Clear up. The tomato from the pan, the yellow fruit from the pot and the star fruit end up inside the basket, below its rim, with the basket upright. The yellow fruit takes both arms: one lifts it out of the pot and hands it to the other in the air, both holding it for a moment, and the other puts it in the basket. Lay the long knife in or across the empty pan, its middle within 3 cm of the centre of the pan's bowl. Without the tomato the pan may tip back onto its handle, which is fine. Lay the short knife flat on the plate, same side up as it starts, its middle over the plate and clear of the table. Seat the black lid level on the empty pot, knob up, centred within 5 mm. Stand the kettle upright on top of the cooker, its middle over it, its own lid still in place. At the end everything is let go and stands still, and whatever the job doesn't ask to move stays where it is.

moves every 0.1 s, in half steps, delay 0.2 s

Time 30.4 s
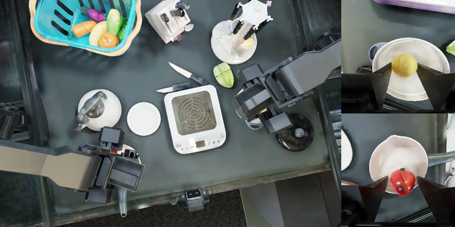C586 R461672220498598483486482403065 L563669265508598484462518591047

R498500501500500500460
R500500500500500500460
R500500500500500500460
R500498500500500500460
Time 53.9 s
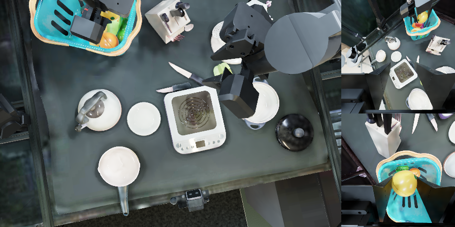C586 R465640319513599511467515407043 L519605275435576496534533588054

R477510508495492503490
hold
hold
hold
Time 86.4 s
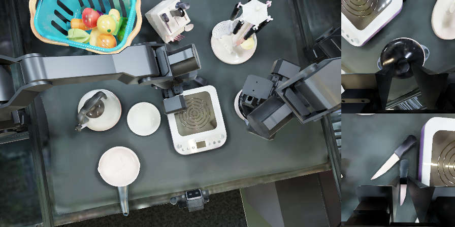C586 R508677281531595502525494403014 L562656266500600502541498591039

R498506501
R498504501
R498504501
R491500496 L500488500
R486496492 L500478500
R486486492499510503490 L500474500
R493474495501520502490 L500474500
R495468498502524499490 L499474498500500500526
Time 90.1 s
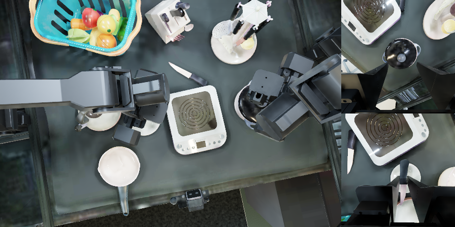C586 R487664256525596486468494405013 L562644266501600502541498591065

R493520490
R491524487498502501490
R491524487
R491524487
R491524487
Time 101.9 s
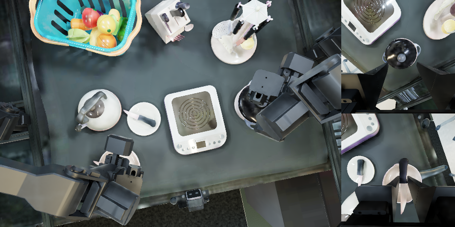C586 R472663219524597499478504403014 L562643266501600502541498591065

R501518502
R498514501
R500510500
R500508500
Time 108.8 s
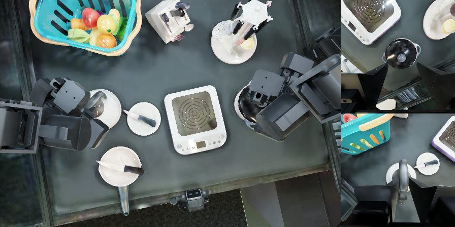C586 R454651265526591533579500439016 L562643266501600502541498591065

R500480500
R501478502
R500486500
R500496500
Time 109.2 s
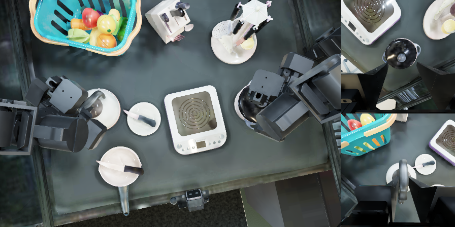C586 R454647265526591533579500438016 L562643266501600502541498591065

hold
hold
hold
hold
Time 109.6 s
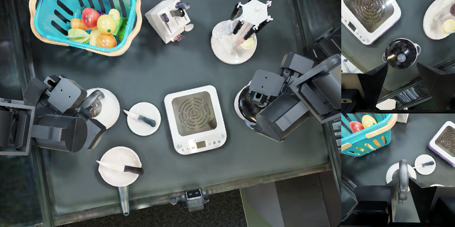C586 R454646265526591533579500439016 L562643266501600502541498591065

R504496500
R519490497500506500490
R539482492498514501490
R558472489496520502490
R573468488497524504490
R588468486499528503490
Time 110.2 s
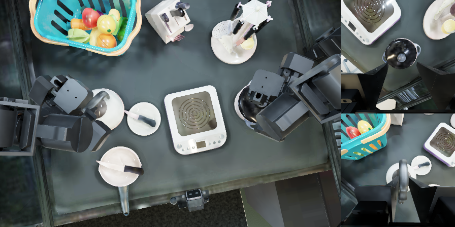C586 R459643264527591530575499434016 L562643266501600502541498591065

R601468489499534503490
R608470489498536501490
R613476491498538501490
R614482493499538498490
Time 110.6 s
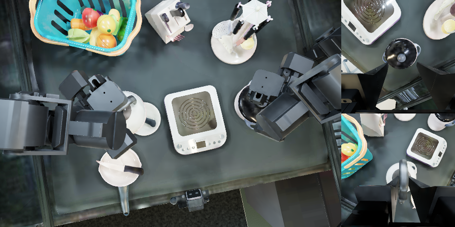C586 R477637260531592523560500420016 L562643266501600502541498591065

R613490495501540497490
R608496498503538496490
R600500500503536496490
R588506502503532496490
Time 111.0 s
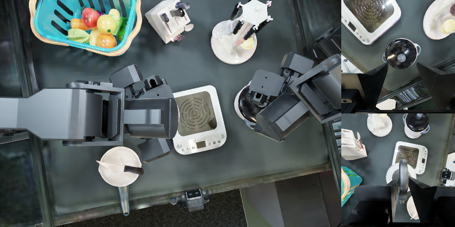C586 R500635258536592513537499407016 L562643266501600502541498591065

R576508502502528495490
R561510503503524496490
R545508503503518496490
R526504502501510497490
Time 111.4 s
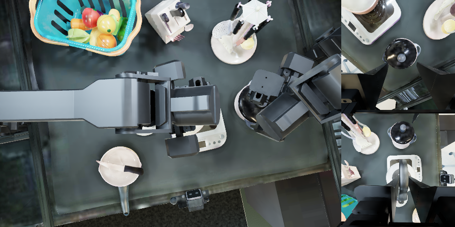C586 R516637258540591506516499401016 L562643266501600502541498591065

R510504501
hold
hold
hold
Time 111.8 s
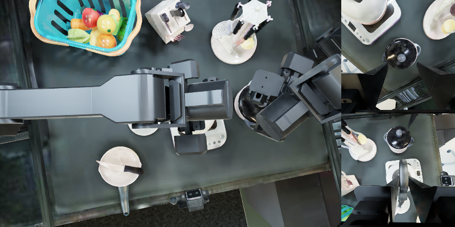C586 R520638258542591504510499401016 L562643266501600502541498591065

hold
R504510500501504497490
R511520499502508495490
R508522498502506495490
R504516498
R500510500
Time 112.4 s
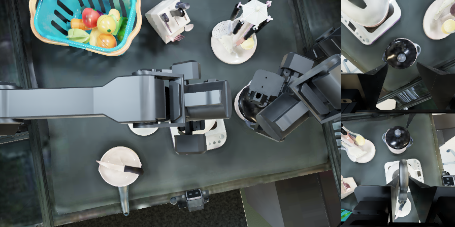C586 R521640258544590503507500400016 L562643266501600502541498591065

R500508500
R500506500
R500504500
hold
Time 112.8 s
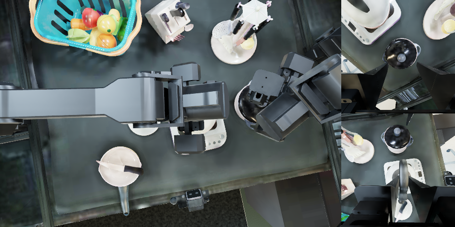C586 R522642258544590503506500400016 L562643266501600502541498591065

hold
R500504500501500502518
R500504500501500502518
R502500499500500500517
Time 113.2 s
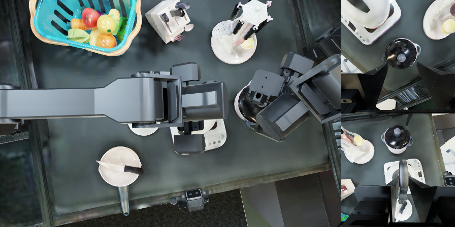C586 R522642258545589503506500400016 L562643266501600502541498591065

hold
hold
hold
R497488499
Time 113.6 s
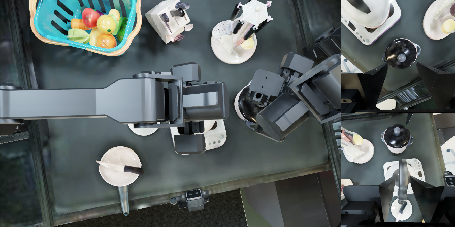C586 R522643258544590503506500400034 L562643266501600502541498591065

R496476500
R494472501
R493472499
R493472499500500500531
R493472499500500500531
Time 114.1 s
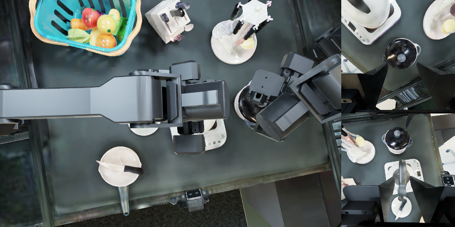C586 R521639258545590503506500400034 L562643266501600502541498591065

R493474499500500500519
R493472499
R490474499
R493474499
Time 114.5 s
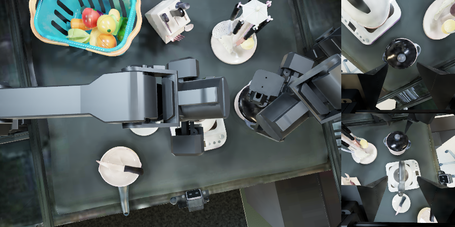C586 R520633258545589503506500400066 L562643266501600502541498591065

R496484500
R499494498
hold
hold
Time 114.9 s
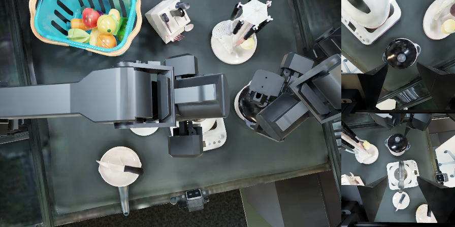C586 R519629258545589503506500400066 L562643266501600502541498591065

hold
hold
hold
hold
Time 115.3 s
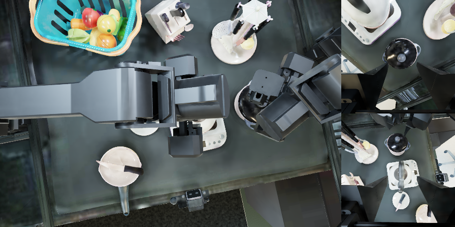C586 R519629258545589502506500400066 L562643266501600502541498591065

hold
hold
hold
hold
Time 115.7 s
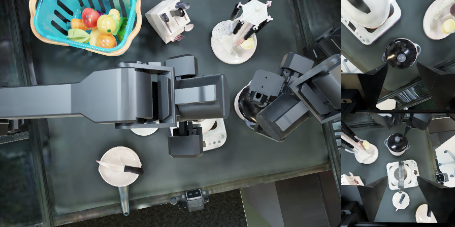C586 R519629257545589502506500400066 L562643266501600502541498591065

hold
hold
hold
hold
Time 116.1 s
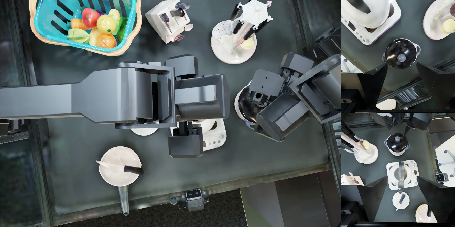C586 R519629257545589502506500400066 L562643266501600502541498591065

done
